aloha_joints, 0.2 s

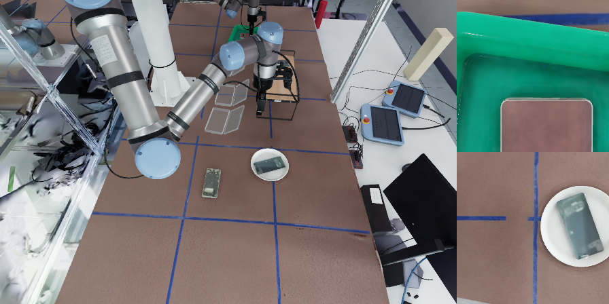R joints 68 -69 121 -120 131 30, 499 -419 313, 0 0 -100, 0 -100 0, 88. L joints -59 -90 -81 -128 -128 -40, 476 655 12, 0 -1 -100, -2 -100 1, 69. Camera 418 -1109 991, -3 56 -83, 100 7 1
[-1.037, -1.574, -1.410, -2.238, -2.235, -0.698, 0.78, 1.184, -1.210, 2.115, -2.095, 2.290, 0.519, 1.00]

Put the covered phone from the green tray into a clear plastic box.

[-1.046, -1.568, -1.431, -2.219, -2.239, -0.688, 0.58, 1.184, -1.210, 2.115, -2.095, 2.290, 0.519, 1.00]
